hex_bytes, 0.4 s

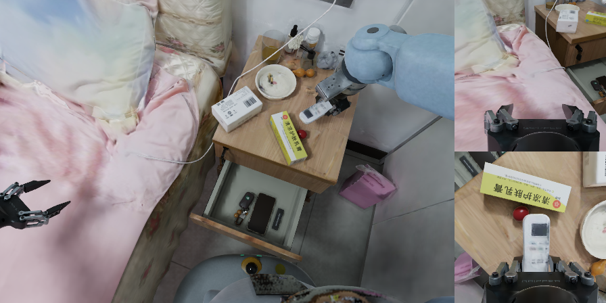R 271 720 427, 1 98 20, -52 -16 84, 40. L -420 703 179, 51 64 58, 75 1 -66, 80. Camera 807, 0 93 38, 100 0 0

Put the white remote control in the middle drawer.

A0370F7887BE86065AFEE7EA9068C77697C1886528
